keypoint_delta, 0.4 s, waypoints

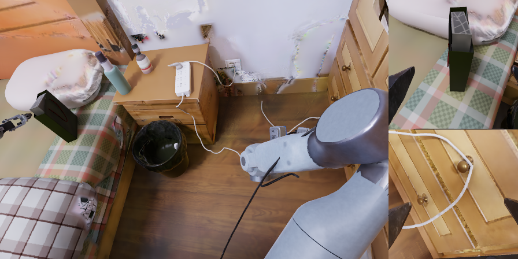R 279 741 347, 84 48 24, 53 -66 -53, 101. L -783 459 468, -29 53 80, 94 0 34, 101. Camera 1186, -21 81 55, 97 26 0

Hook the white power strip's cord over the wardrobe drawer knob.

done
